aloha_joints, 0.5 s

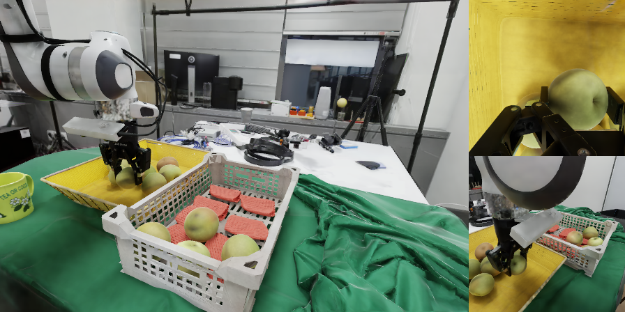R joints 11 24 8 -134 -9 160 20, 486 178 75, 2 0 -100, -12 99 0, 60. Camera 93 -297 357, 86 38 -34, 42 -91 5
[0.189, 0.420, 0.146, -2.347, -0.156, 2.787, 0.352, 0.68]

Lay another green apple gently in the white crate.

[-0.111, 0.157, 0.304, -2.454, 0.064, 2.641, -0.412, 0.23]
